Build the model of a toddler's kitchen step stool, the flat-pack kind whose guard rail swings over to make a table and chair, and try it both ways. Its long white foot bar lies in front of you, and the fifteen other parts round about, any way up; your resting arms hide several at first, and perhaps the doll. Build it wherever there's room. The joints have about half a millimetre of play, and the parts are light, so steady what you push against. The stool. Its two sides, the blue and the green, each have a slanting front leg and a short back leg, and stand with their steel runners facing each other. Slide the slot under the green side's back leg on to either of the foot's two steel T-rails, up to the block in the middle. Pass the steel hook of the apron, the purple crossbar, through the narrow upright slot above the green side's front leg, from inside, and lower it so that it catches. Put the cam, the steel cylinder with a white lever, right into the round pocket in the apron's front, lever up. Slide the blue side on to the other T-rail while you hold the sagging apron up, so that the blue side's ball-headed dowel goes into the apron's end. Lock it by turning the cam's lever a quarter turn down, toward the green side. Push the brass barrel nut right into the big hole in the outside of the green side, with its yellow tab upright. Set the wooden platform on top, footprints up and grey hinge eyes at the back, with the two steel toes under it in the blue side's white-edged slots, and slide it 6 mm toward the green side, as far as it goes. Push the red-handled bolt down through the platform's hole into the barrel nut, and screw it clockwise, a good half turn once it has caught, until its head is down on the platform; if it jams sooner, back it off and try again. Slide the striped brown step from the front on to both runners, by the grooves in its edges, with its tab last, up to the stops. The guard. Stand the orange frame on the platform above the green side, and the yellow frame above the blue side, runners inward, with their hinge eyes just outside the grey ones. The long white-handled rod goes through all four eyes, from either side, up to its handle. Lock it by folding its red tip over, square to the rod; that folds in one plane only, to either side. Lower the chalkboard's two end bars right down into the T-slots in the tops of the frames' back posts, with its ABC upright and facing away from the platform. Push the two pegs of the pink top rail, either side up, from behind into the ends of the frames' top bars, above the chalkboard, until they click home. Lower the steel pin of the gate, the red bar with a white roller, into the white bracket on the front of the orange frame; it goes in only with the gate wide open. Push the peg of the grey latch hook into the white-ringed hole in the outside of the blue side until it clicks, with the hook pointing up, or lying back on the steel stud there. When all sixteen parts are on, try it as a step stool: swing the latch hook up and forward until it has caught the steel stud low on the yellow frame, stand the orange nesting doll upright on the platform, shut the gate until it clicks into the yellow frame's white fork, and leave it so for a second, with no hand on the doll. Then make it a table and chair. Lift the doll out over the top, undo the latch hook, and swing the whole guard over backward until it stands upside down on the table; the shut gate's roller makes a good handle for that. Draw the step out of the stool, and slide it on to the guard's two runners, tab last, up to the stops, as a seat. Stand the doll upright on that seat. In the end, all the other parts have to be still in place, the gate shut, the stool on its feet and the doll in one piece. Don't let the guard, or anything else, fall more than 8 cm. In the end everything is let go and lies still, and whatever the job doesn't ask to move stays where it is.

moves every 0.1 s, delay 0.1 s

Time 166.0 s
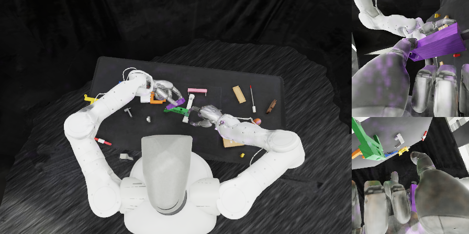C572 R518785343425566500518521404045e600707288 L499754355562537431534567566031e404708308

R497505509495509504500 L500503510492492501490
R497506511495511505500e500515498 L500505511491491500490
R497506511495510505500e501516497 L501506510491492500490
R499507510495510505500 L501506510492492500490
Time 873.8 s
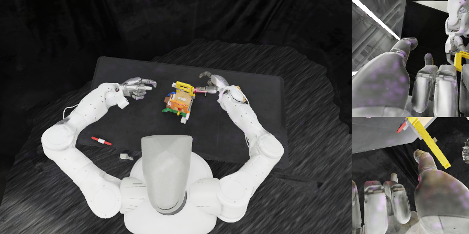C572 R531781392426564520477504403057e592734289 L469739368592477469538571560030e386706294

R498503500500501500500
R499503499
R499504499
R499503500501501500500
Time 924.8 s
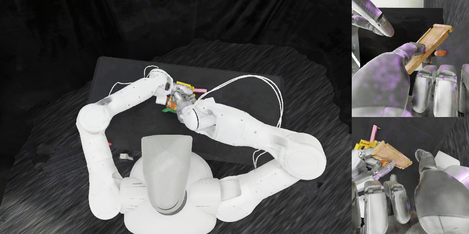C572 R518724330548579537584471453064e588660276 L517743339545533417549569553001e420694313

R510490500 L499498502503500501500
R507493500e509507498
R508500499e510510499 L499498504504500502500
R511505499 L499498506507501503500
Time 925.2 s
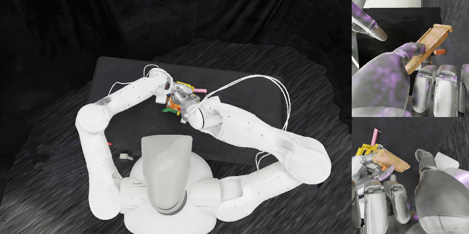C572 R522721330548579538584471453064e591661273 L517743340544537418548568556001e420693312

R513506499 L498497507509501503500
R512505499 L498497506508500502500
R508506499 L497498509510500503500
R505508499 L496499512514501504500
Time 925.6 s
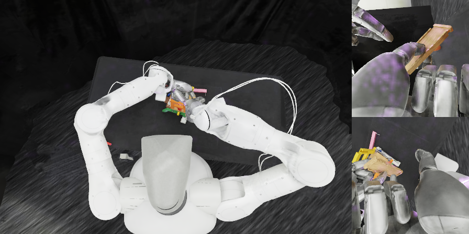C572 R527723329548579538584471453064e595664271 L516742343541549423545562564001e420690311

R503506500 L498499509511501503500
R501502500 L497499509510502503500
L496500512513503503500
L497499510511502502500
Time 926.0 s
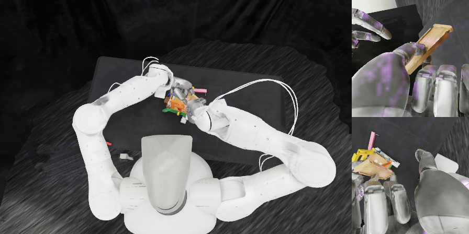C572 R528725329548579537584471453064e596665271 L515742347537564432544552573001e420687311

L498499509511502502500
L497499512514503503500
L497499510511502502500
L498499510511503502500
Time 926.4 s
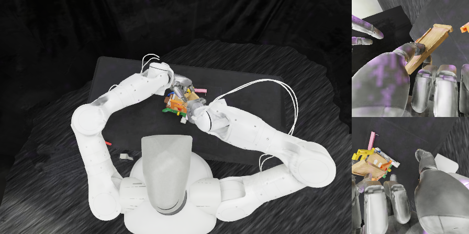C572 R528725329548579538584471453064e596665271 L513742352532576444546539580001e420685310

L497499513513504503500
L498498509510503502500
L498498509511504501500
L497498512514506502500
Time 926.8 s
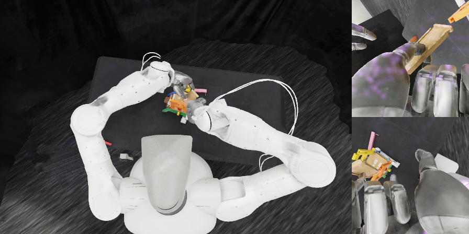C572 R528725329548579538584471453064e596665271 L512741357527587458550525583001e421683309

L498498509510504502500
L499498509511505502500
L499498512515507502500
L499498512516508502500
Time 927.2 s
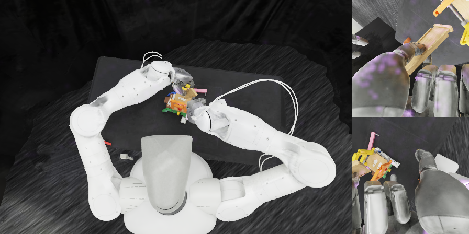C572 R528725329548579538584471453064e596665271 L512740361522593471555512582001e421681308

L499498512516509502500
L500498511516510502500
L501498510515510502500
L501499508515510502500
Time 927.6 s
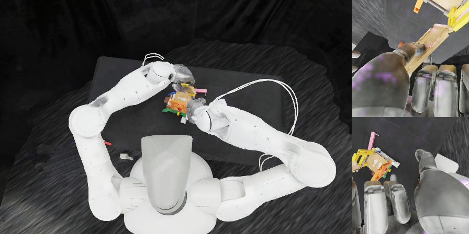C572 R528725329548579538584471453064e596665271 L511740366517598492566495575001e421679307

L501499508515510503500
L502500507514511503500
L503501505514512502500
L502502504514512503500
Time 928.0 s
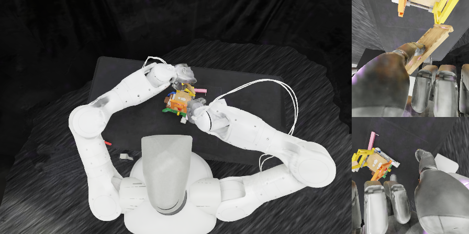C572 R528725329548579538584471453064e596665271 L512739369515598511577482560001e422678307

L502502504513512503500
L503504502513513503500
L503505501513513503500
L503506500512513504500
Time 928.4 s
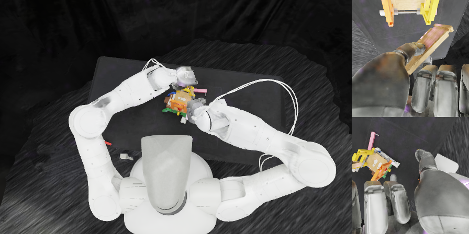C572 R528725329548579538584471453064e596665271 L513741370515595528588474540001e423677307

L503507500512513504500
L503509499512513504500
L502510498512514504500
L502512498511514505500
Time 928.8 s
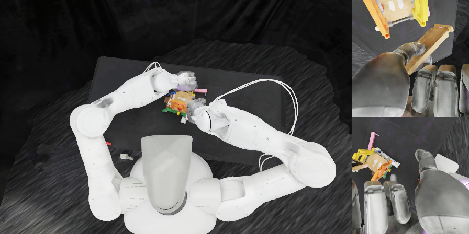C572 R528725329548579538584471453064e596665271 L514744370517589542595474517001e425676307

L501512497510512505500
L501508498506508503500
L501507499505506502500
L501509498505507502500
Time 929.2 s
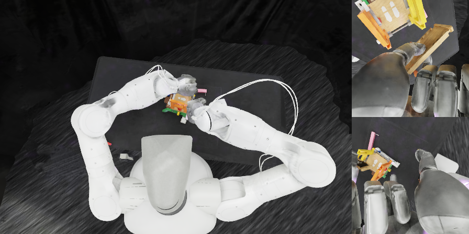C572 R528725329548579538584471453064e596665271 L514748369519584551598478499001e426676307

L501509497505507503500
L500509498505506503500
L500505499503504501500
L500504499502503501500
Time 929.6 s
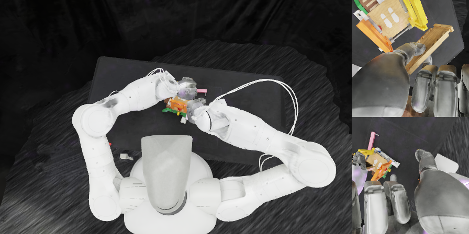C572 R528725329548579538584471453064e596665271 L514752368521581555598482489001e427677307

L500506499502503501500
L501507499502503501500
L500506499502503501500
L500505499502503501500
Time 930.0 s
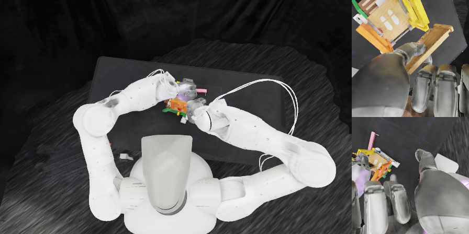C572 R528725329548579538584471453064e596665271 L514754368522579556597484484001e428677308

L500504499502503501500
L501504499
L501504499501502501500
L500504499
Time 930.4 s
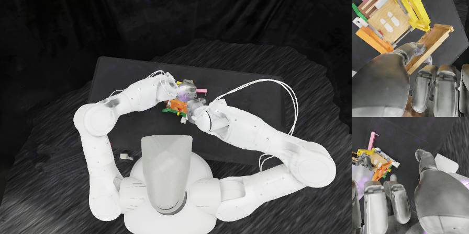C572 R528725329548579538584471453064e596665271 L514756368523578558597486480001e428678308

L500504499501502501500
L500503500
L500502500501501500500
L500503499501502501500
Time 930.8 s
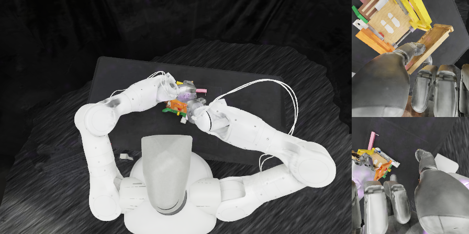C572 R528725329548579538584471453064e596665271 L514757367524578558597487478001e429678308

L500504499
L500504499501502501500e496506502
L500504500e496506502
L500504500501501500500
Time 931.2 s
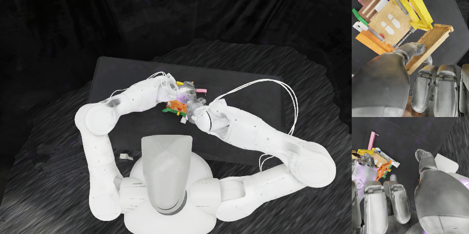C572 R528725329548579538584471453064e596665271 L514758367524577559596489475001e428679309

L500502500
hold
hold
hold
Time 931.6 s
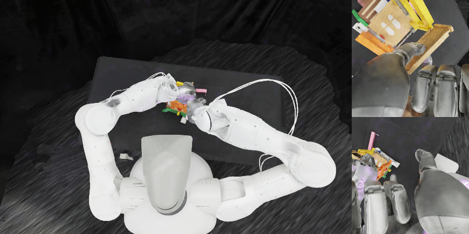C572 R528725329548579538584471453064e596665271 L514759367525577559596489474001e428680309

hold
L501502499
L501503499
L500504499
L500503500
L500503500501500501500
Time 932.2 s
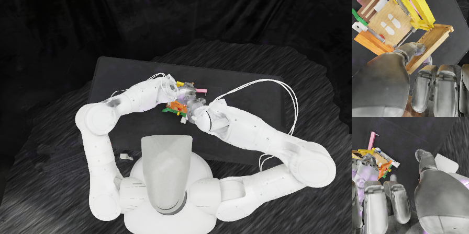C572 R528725329548579538584471453064e596665271 L514760367525577559596489474001e429680309

L500504499
L500504499
L500502500
hold
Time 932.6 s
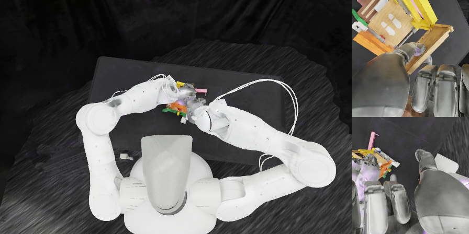C572 R528725329548579538584471453064e596665271 L514762366524576560596490474001e429680309

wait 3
L500501500
L500502500
L499502500
L499502500
hold
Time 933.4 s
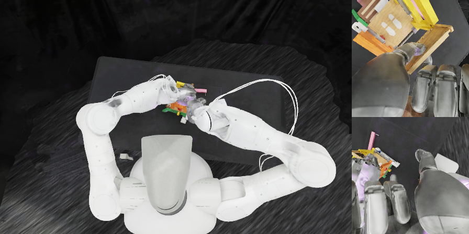C572 R528725329548579538584471453064e596665271 L514762367524576560596490474001e429681310

L500501500
L500502500
L500502501
L501501500
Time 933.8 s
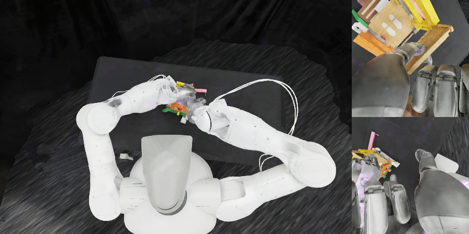C572 R528725329548579538584471453064e596665271 L514763367524576560596490474001e429681310

L501501499
L501502499
L500502499
L499502499
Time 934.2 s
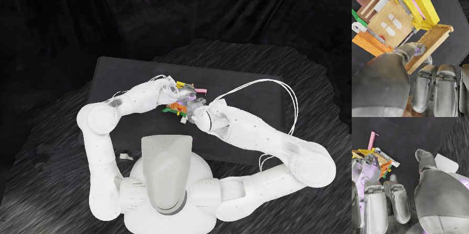C572 R528725329548579538584471453064e596665271 L515763367524576560596490474001e429681310

hold
L499501500
L499502501
L500502501
L501502501
hold
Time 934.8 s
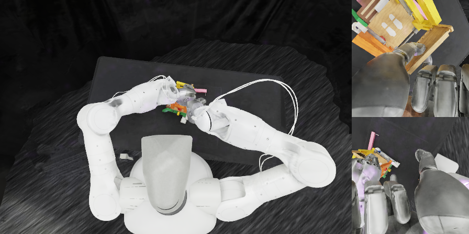C572 R528725329548579538584471453064e596665271 L514764367524576560596490474001e429682310

L500502499
L500502499
hold
hold
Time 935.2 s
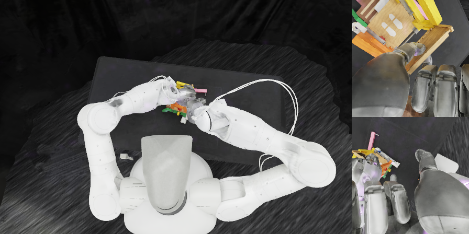C572 R528725329548579538584471453064e596665271 L514765367524576560596490474001e429682310

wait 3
L500500500499501499500
hold
L499501500
hold
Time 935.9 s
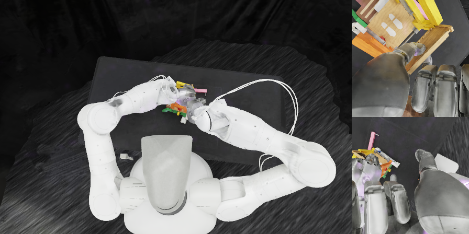C572 R528725329548579538584471453064e596665271 L514765367525577559596489473001e429682310

L500501500
L500502500
L500502501
hold
L500502500
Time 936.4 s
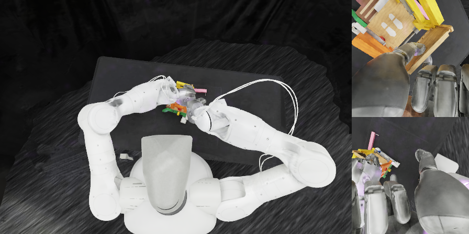C572 R528725329548579538584471453064e596665271 L514765367525577559596489473001e429683311

L500502500
L500502500
L500502499
hold
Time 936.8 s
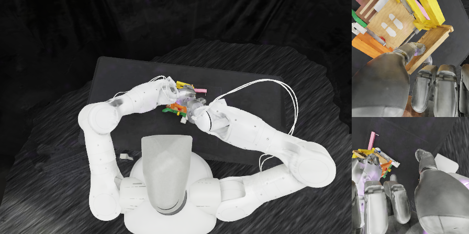C572 R528725329548579538584471453064e596665271 L514766367525577559596489473001e429683311

L499502500
L499502501
hold
L500502501
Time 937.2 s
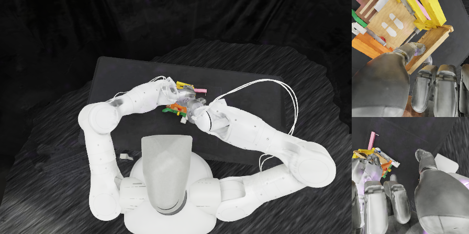C572 R528725329548579538584471453064e596665271 L514767367525577559596489473001e430683311

L500502501
L500502500e504498500
Le504497499
L500501500
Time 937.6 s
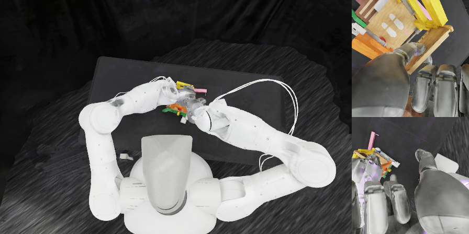C572 R528725329548579538584471453064e596665271 L514767367525577559596489473001e430683311

L500502500
hold
hold
hold
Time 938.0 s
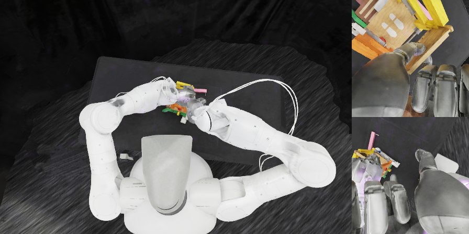C572 R528725329548579538584471453064e596665271 L514768367525577559596489473001e431683311

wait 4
L500501500
L499502500
hold
L500502501
L500502501
L500502500
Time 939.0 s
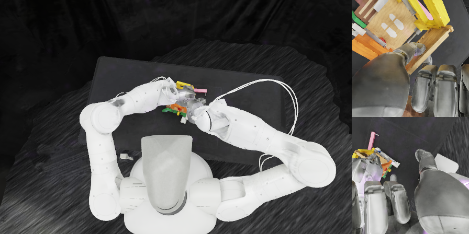C572 R528725329548579538584471453064e596665271 L514768367526577559596489473001e431684311

hold
L500502499
L500502499
L500502499
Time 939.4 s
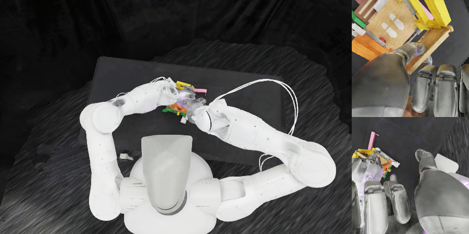C572 R528725329548579538584471453064e596665271 L514769367526577559596489473001e431684311

L500502500
L499502500
L499501501
L500501501
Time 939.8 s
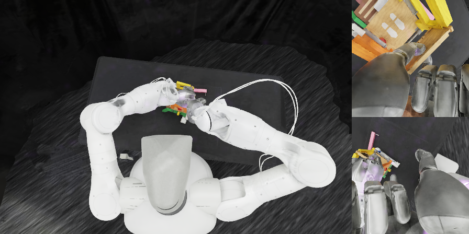C572 R528725329548579538584471453064e596665271 L514770367526577559596489473001e431684311

L500502501
L500502500
L500502499
L500502499
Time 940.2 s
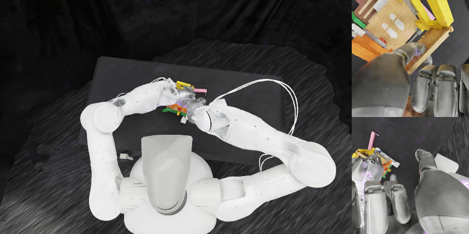C572 R528725329548579538584471453064e596665271 L514770367526577559596489473001e431685312

L500502500
hold
hold
hold
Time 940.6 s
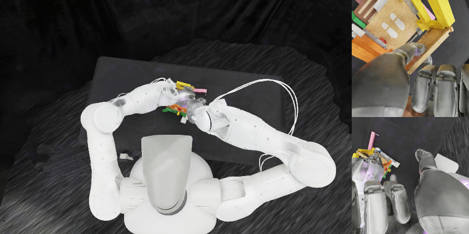C572 R528725329548579538584471453064e596665271 L514771367526577559596489473001e431685312

hold
L500500500500501501500
L500500500499502501500
hold
L499501500
L499502500
